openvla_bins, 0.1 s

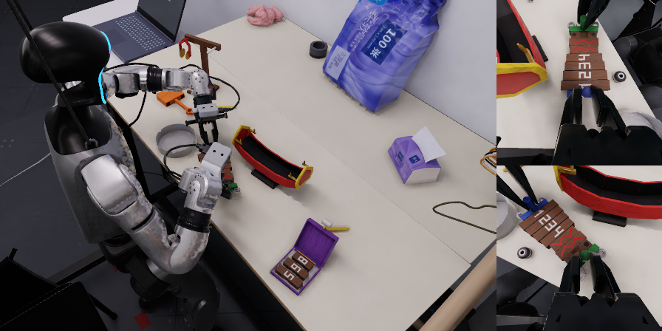R -60 43 1026, 33 5 94, 88 35 -33, 14. L -99 -55 1112, 18 98 11, -96 20 -20, 14. Camera 851, 0 -66 -75

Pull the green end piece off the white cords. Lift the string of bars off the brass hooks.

129 130 135 127 131 130 0 130 129 135 127 129 129 0
